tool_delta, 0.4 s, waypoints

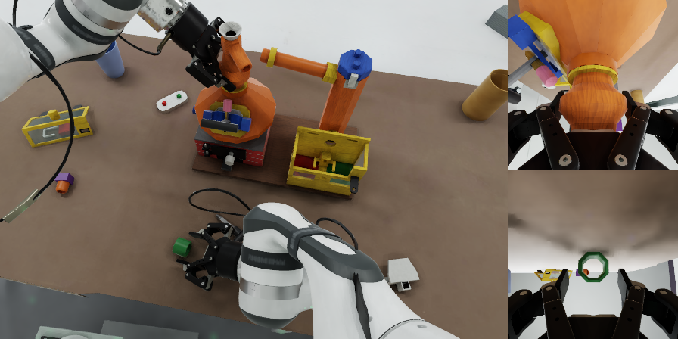R -143 730 178, -82 49 30, -34 0 -94, 62. L -30 522 493, 68 71 -21, 30 -1 95, 73. Camera 763, 1 89 46, 100 -1 0

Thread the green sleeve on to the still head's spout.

R504501512500501501499 L500500500500500500460
